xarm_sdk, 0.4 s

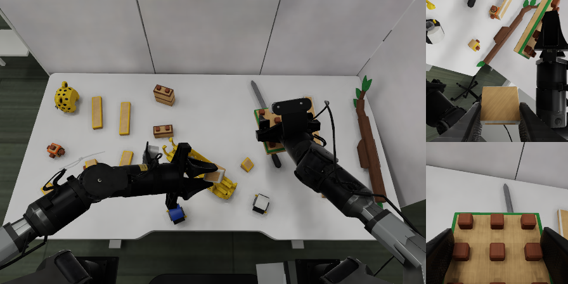R 362 -167 258, 81 13 -57, 19 -98 5, 77. L 194 3 300, 25 -86 -45, 61 -22 76, 31. Camera 4 -2 856, 43 -1 -90, 2 -100 2
right.set_servo_cartesian([362.1, -167.2, 258.3, 175.2, -55.3, 15.2])
right.set_gripper_position(661)
left.set_servo_cartesian([193.8, 2.8, 300.2, 120.8, 27.9, 31.8])
left.set_gripper_position(265)

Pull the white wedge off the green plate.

right.set_servo_cartesian([368.3, -147.0, 208.4, 184.9, -49.7, 8.0])
right.set_gripper_position(308)
left.set_servo_cartesian([193.8, 2.8, 300.0, 120.8, 27.9, 31.8])
left.set_gripper_position(0)
